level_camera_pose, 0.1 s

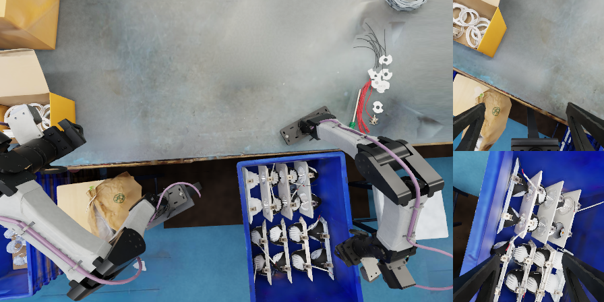R 392 802 -294, -12 92 -38, -88 -27 -38, 66. L -446 545 72, -22 88 42, 87 -2 49, 90. Camera 1179, -4 100 7, 100 4 0
R598701176488592462412473462066 L388636268478588542587498549090

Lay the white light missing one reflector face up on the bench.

R590706169492592462409478466066
